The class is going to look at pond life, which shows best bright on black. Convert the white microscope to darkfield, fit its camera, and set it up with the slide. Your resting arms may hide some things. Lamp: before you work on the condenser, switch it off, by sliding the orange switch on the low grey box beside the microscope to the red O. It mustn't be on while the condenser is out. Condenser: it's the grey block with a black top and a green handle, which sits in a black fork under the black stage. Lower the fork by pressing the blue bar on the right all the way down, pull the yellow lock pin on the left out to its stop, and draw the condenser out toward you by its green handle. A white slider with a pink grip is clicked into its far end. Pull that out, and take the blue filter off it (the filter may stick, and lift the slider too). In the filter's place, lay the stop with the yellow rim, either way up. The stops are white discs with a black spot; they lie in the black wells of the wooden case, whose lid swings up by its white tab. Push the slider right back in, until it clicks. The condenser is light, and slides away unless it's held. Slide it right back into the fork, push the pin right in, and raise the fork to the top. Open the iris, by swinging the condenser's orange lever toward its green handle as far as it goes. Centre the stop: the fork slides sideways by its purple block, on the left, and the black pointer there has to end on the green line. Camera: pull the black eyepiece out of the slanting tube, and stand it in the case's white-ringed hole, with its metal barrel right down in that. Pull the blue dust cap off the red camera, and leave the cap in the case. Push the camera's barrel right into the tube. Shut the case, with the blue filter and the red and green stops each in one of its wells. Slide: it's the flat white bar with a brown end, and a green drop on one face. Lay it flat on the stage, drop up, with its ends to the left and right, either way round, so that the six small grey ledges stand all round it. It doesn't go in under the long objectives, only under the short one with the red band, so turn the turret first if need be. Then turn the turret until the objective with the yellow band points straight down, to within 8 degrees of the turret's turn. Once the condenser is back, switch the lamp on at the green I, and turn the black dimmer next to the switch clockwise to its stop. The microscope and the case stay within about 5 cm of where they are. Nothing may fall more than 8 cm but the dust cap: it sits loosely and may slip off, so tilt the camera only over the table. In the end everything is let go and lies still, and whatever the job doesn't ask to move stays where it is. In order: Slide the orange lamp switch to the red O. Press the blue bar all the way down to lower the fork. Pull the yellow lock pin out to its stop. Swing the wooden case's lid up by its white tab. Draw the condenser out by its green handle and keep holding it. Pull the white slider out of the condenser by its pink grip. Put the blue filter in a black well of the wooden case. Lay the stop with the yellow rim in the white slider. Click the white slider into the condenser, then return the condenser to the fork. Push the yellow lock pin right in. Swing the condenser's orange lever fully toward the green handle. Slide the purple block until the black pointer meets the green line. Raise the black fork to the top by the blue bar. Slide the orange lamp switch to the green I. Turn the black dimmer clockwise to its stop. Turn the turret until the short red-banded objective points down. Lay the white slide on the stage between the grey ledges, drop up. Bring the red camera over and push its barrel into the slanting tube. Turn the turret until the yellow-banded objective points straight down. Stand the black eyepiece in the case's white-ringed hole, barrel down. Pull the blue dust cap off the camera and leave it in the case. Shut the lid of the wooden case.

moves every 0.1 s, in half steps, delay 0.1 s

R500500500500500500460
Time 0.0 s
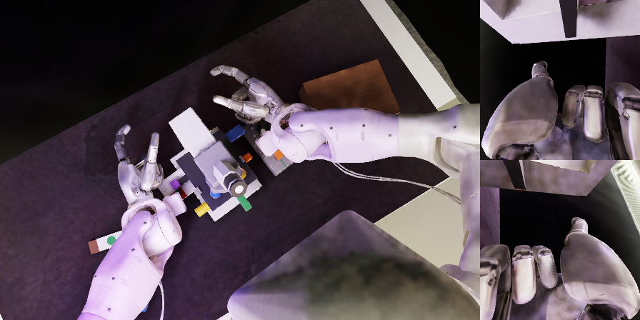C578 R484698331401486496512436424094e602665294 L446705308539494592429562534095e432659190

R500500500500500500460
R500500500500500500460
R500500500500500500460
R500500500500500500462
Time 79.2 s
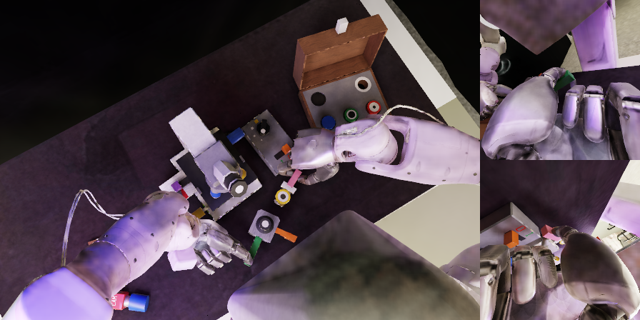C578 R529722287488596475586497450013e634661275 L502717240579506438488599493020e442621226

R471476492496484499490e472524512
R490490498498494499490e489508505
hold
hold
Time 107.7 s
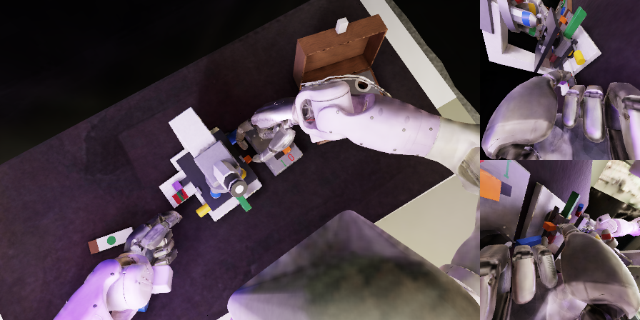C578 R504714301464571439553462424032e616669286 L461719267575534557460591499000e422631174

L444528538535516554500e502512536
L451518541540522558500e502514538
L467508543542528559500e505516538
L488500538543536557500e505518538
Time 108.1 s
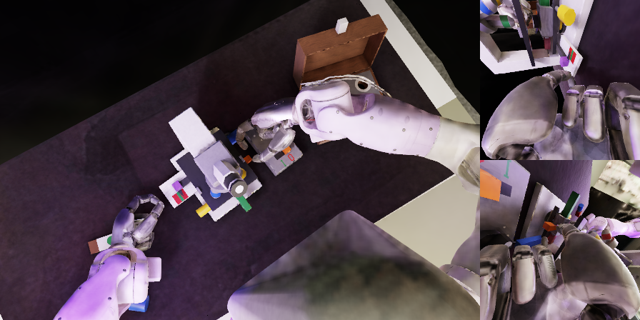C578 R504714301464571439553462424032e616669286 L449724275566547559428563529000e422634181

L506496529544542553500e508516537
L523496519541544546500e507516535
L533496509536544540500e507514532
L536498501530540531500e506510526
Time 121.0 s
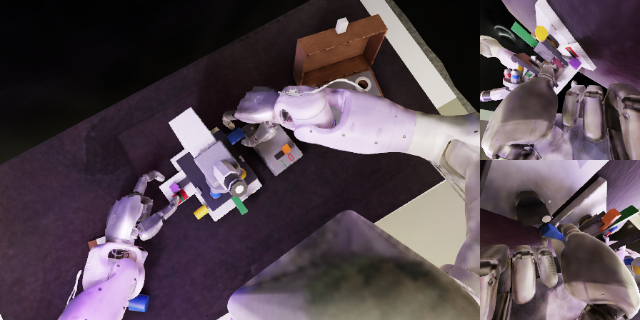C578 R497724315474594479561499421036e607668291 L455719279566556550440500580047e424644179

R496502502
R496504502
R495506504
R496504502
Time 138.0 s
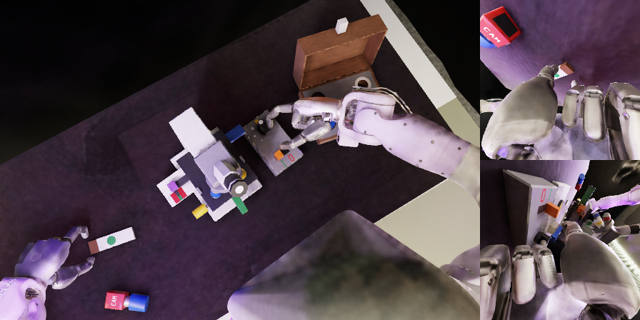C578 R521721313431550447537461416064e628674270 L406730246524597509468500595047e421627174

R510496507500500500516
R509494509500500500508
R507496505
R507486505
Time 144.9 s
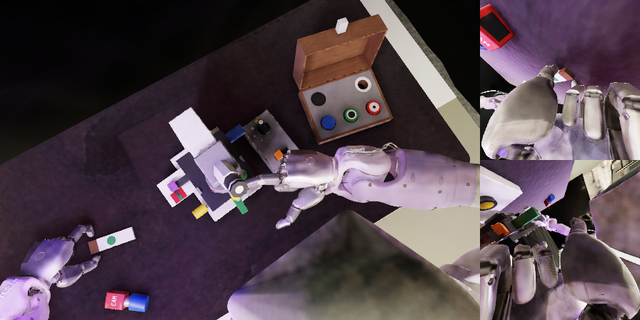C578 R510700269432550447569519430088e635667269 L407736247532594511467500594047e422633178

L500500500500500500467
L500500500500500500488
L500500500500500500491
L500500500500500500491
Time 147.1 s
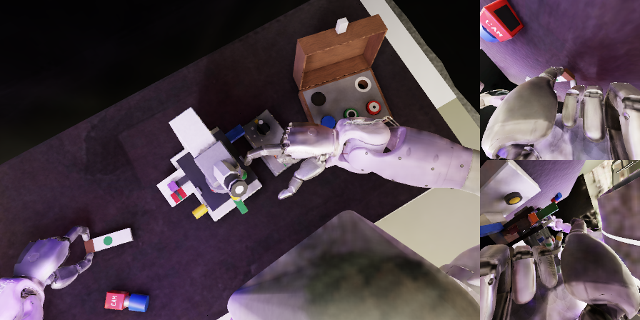C578 R510702285432550446569520430088e631669272 L407730247533594511467500595027e422630174

R476508503
R481508492
R484510481
R487510481
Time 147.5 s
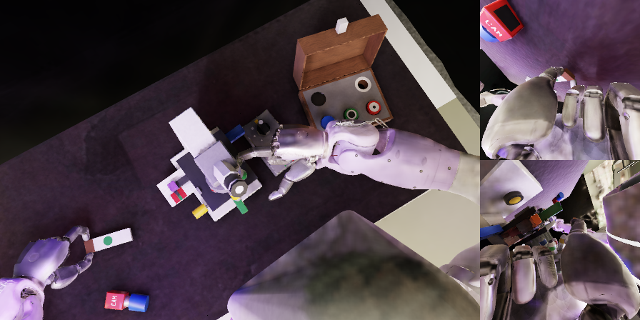C578 R507704283432550447569520430088e628672271 L407730247532594511467500595027e422630173

R503500482
R515492486
R517494490
R512494489
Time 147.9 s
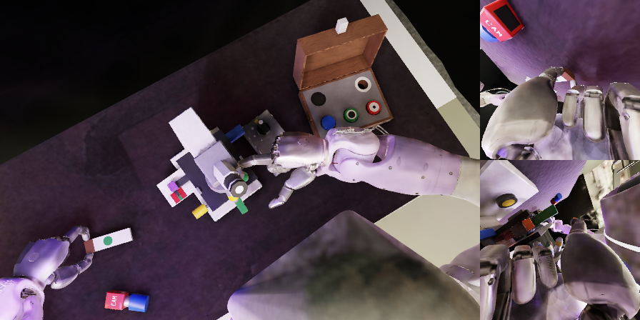C578 R507703280432550446569520430088e630672271 L407730247532594511467500595027e422630173

R511494488
R511494488
R510494490e510482507
R505496489e507484507
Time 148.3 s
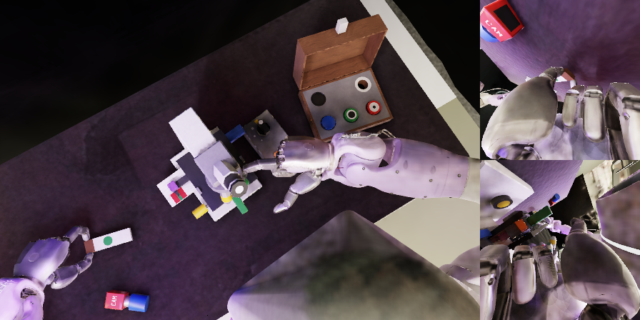C578 R510702277432550446569520430088e632669270 L407730247532594511467500595027e422630173

R502496490
R502496490
R504496491
R503496492
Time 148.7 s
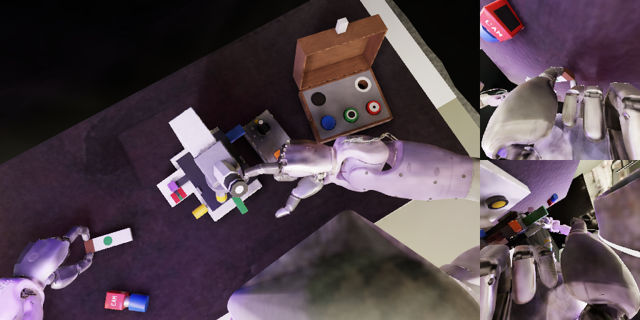C578 R511701274432550447569520430088e633667271 L407730247532594511467500595027e422630173

R503496492
R502498497
R501500496
R499500494
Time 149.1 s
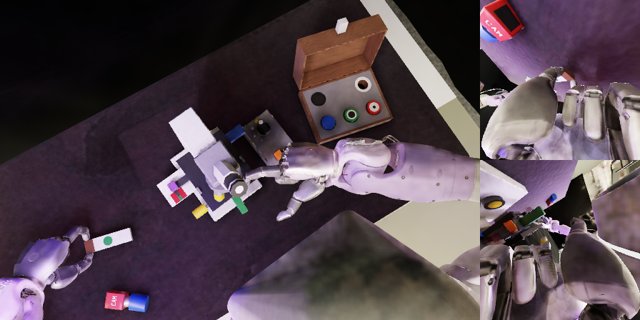C578 R511700273432550447569520430088e634666271 L407730247532594511467500595027e422630173

R500498493 Le501506491
R500498493 Le501506491
R499498494
R499498494
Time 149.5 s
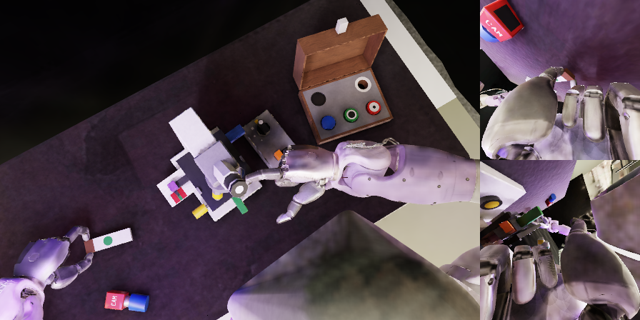C578 R511700272432550447569520430088e634666271 L407730247533594511467500595027e422631172

R500498493
R499500494
R499500494
R497500493
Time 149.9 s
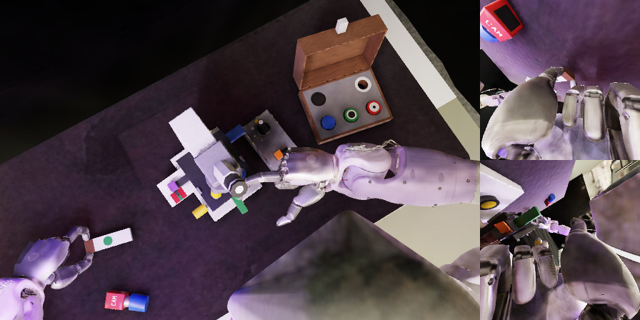C578 R511700270432550447569520430088e635665271 L407730247533594511467500595027e422631172

hold
hold
hold
hold
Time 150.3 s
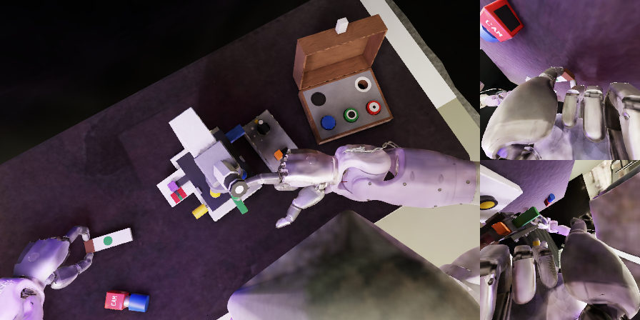C578 R510700269432550447569520430088e635666270 L407730247533594511467500595027e422629172

L502494504503496502490e499492494
L506476512514488505490e500476483
L510456517525476506490e502462470
L515444513530464502490e504456459
L519440504532456496490e508460454
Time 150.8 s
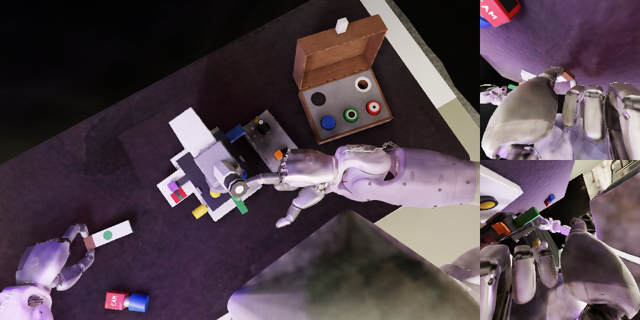C578 R510700270432550447569520430088e635666270 L410722250526591531452485586027e422625167

L518448498527458492490e509470460
L511468498516472494490e507484473
L503486500507488497490e502494490
L500496500
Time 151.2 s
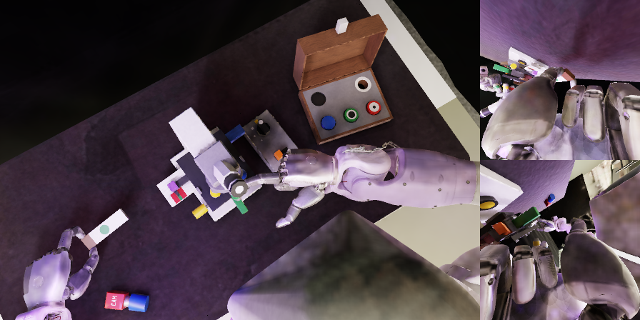C578 R510700270432550447569520430088e635666270 L412715249522586547435477572027e423620161

hold
hold
hold
L511492515e499496509
L547476555501502496490e495484535
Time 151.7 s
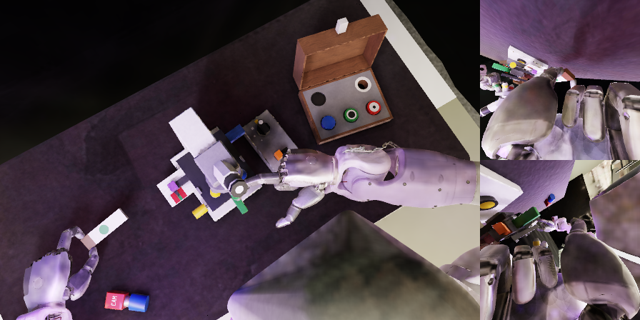C578 R510700270432550447569520430088e635666270 L413715250521585548434477571027e423619162

L592456594501504491490e493468569
L633446606498506489490e497452591
L659446587490508490490e508438603
L664458549479508495490e522426604
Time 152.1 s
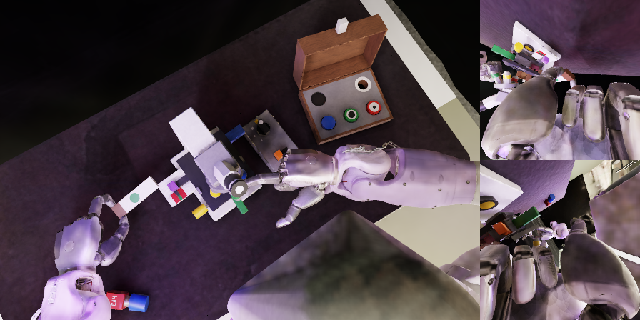C578 R510700270432550447569520430088e635666270 L435706268528584546434482573027e423611176

L649472507473506500490e534422597
L619488476471504506490e542428583
L583496463476502510490e539444562
L544500469484502508490e526466536
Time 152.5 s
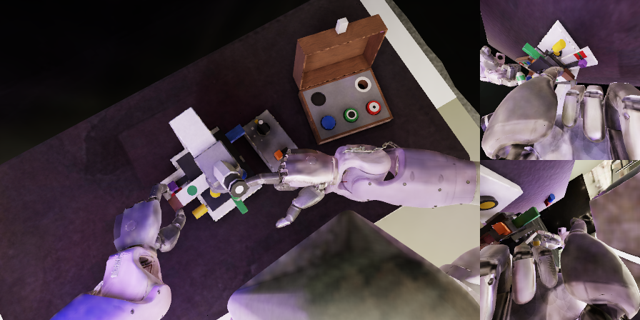C578 R510700270432550447569520430088e635666270 L464701268528592528437496577027e429597194

L514500488495502504490e511486512
hold
hold
hold
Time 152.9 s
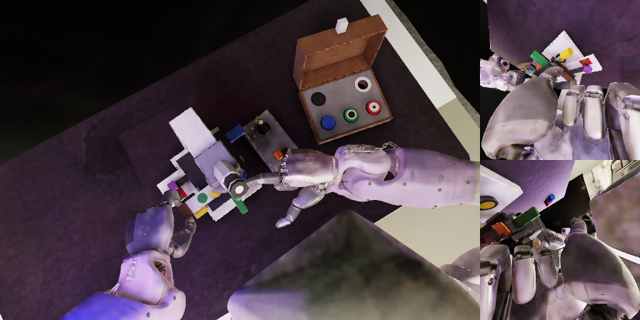C578 R510700270432550447569520430088e635666270 L467701265526594524437498578027e432594199

hold
L508500510
L515500520498500499490
L515502520
L513502519e519492533
L513502516e522488535
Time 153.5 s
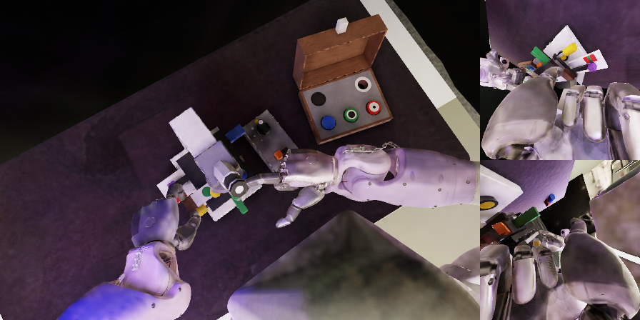C578 R510700270432550447569520430088e635666270 L470701269527593523437499578027e433594202

L511500515
L509500511
L508502510497498500490
L508502510e517492522
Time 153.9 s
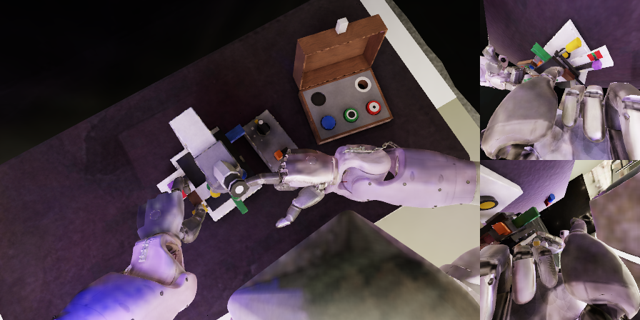C578 R510700270432550447569520430088e635666270 L472701273526594523437499578027e437593207

L508502510e518490523
L506500509
L506500509
L506500509
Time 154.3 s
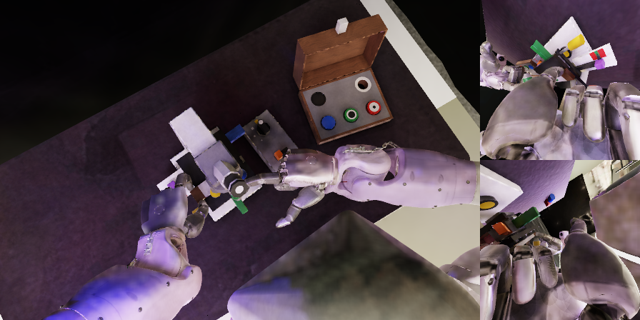C578 R510700270432550447569520430088e635666270 L474701275526594523437499578027e439592210

L505502506
L504502505e516492516
L504502505e519490518
L504500508
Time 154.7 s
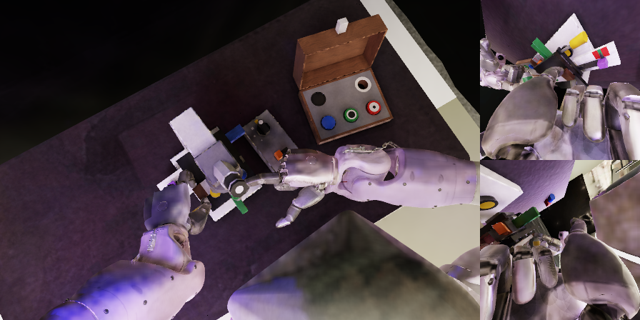C578 R510700270432550447569520430088e635666270 L475701276526594522437499578027e441591213

L504500505
L504500505
L504502505498500499490
L505502506
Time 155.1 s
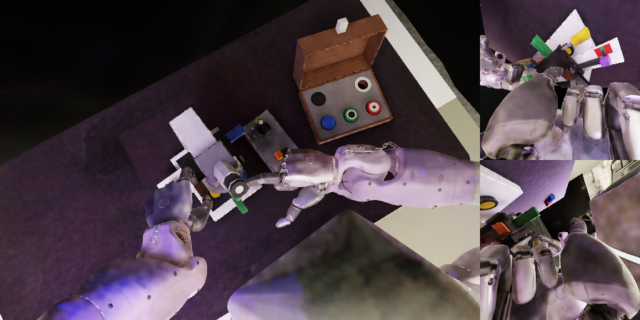C578 R510700270432550447569520430088e635666270 L475701277526594522437499578027e442591214

L505500506e517492514
L504502505e518490515
L503500507
hold
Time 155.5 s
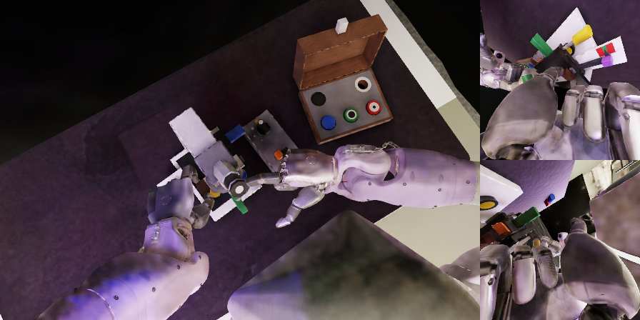C578 R510700270432550447569520430088e635666270 L476701278527594522437500577027e444590216

hold
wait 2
L503500502500500497490
L503502502
L504504501
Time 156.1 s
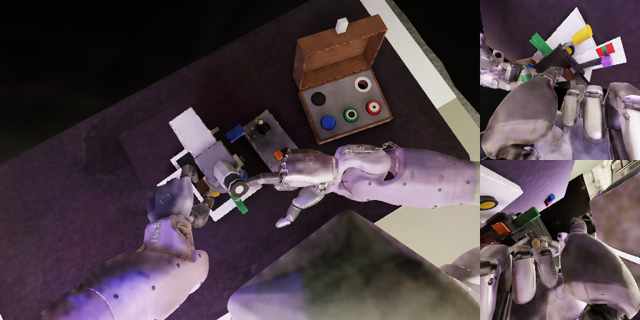C578 R510700270432550447569520430088e635666270 L476701278527594521436501577027e444590216

L504506501
L504508501
L504508501
L504506498
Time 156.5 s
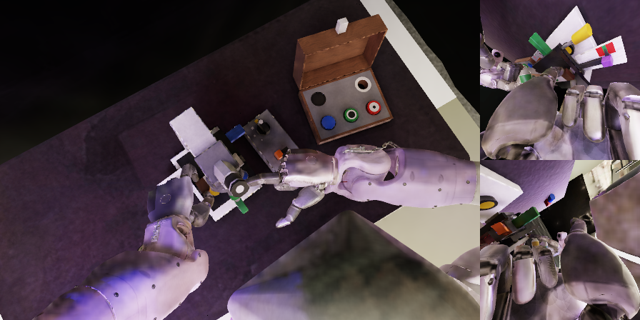C578 R510700270432550447569520430088e635666270 L476702279527594522436500577027e444591217

L504506498
L504506498
L503506495
L503506495
L503504495
L505504496
L505504496e508498506
L503504495
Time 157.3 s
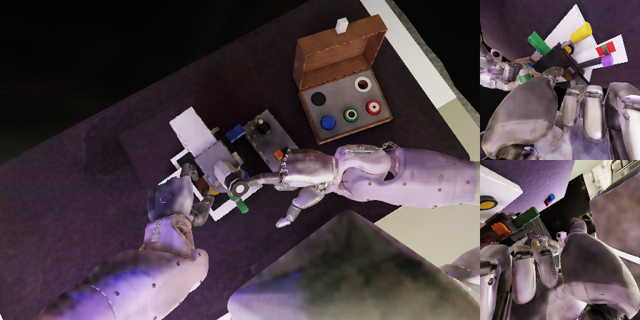C578 R510700270432550447569520430088e635666270 L476702279527593523436500577027e444592217

L503504495
L505504496
L505504496
L503504495
L505498496
L505490496500500500490
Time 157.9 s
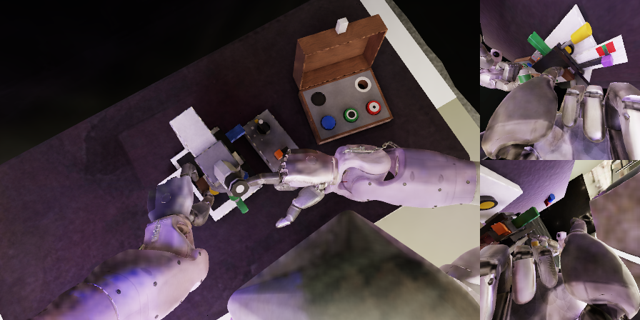C578 R510700270432550447569520430088e635666270 L476702279527594522436500577027e445591218

L505492496495498504490
L503498500490498510490
L503500500493500507490
hold
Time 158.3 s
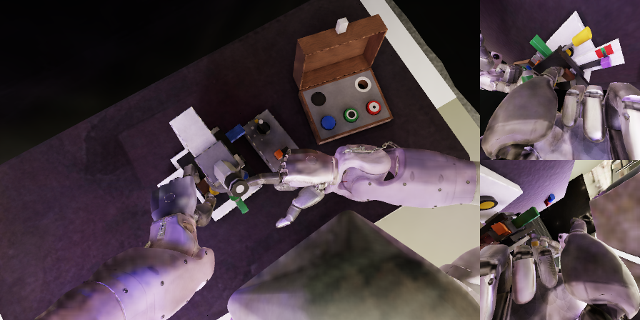C578 R510700270432550447569520430088e635666270 L477702278523596518435501576027e447589218

Le509496504
Le508496506
hold
hold
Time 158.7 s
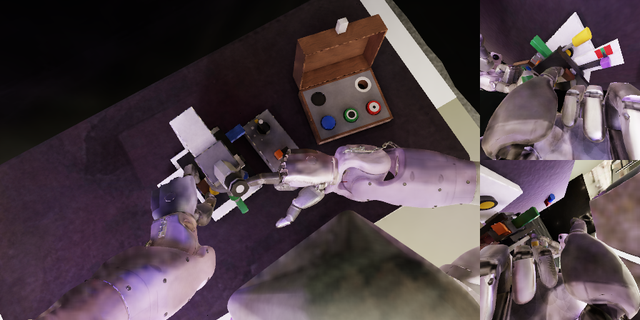C578 R510700270432550447569520430088e635666270 L477702278523596517435502576027e448588219

hold
L500500503502500497490
L499500504
L499502504
L500504503
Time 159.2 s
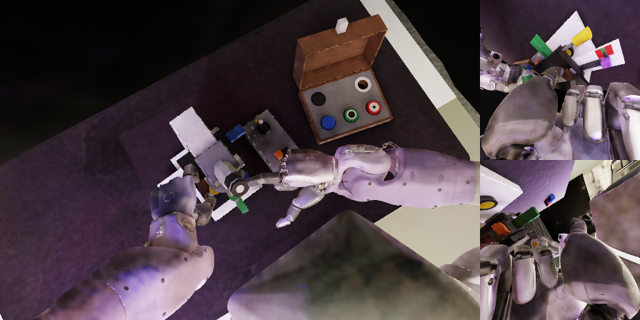C578 R510700270432550447569520430088e635666270 L477702278524595518435502576027e448588219

L502504501
L500504500e510498510
L500504500e513496509
L500504500
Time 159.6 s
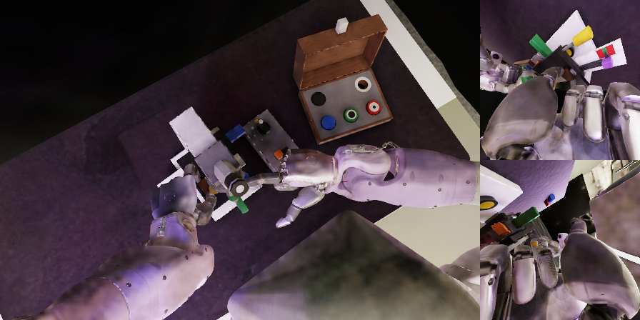C578 R510700270432550447569520430088e635666270 L477702279525595518436502577027e449589220

L498504499
hold
hold
hold
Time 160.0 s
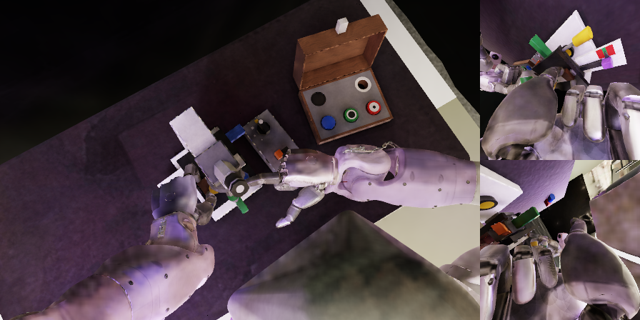C578 R510700270432550447569520430088e635666270 L477703279524595519436502577027e450588221

L498500499500500500527
L498500499500500500527
L500500500500500500517
hold
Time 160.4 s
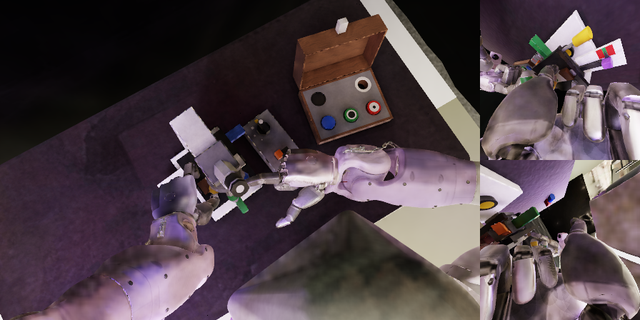C578 R510700270432550447569520430088e635666270 L477703279525595519436502577048e449589221

hold
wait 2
L493500495
L489498492
L489496492
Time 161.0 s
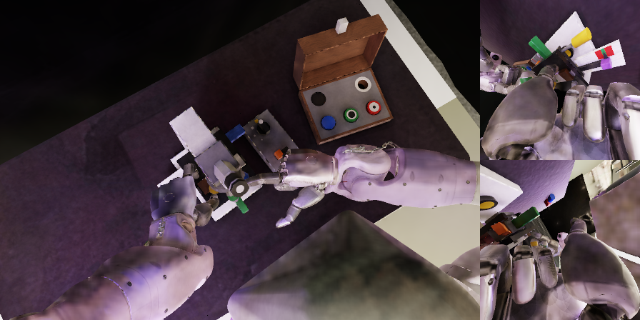C578 R510700270432550447569520430088e635666270 L476703278525595519436502577049e449588220

L490496493
L490496493
L493498495
L493488495
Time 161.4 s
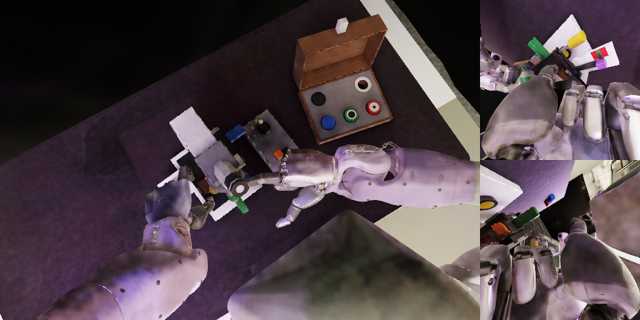C578 R510700270432550447569520430088e635666270 L474702277525595519436502577049e448587217

L490478493
L490474493
L493484495
L497496498
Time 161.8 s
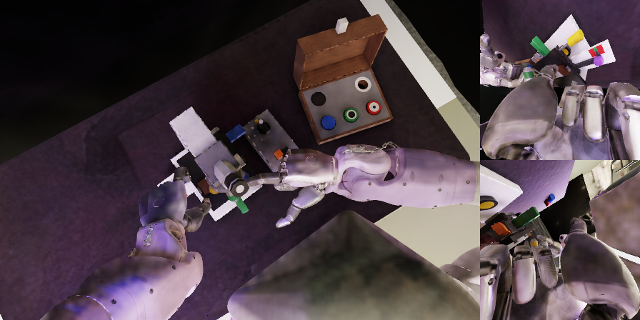C578 R510700270432550447569520430088e635666270 L473698276525595519436501577049e448584215

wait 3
L498500499e498500499
L492502497500502503500e496500495
L482504495501506506500e493502493
L471506492501508508500e490502490
